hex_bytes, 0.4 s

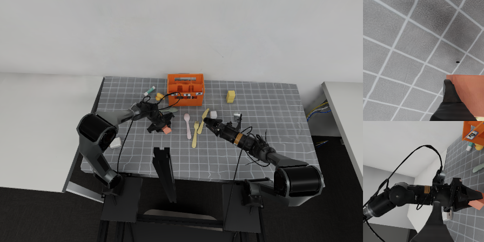R 117 725 396, -82 11 57, 25 95 17, 60. L -75 879 450, 28 96 10, 83 -29 47, 29. Camera 941, 0 87 49, 100 -1 0

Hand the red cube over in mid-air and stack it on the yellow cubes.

80080080080080080064C67C8A47C173659D55BFFF
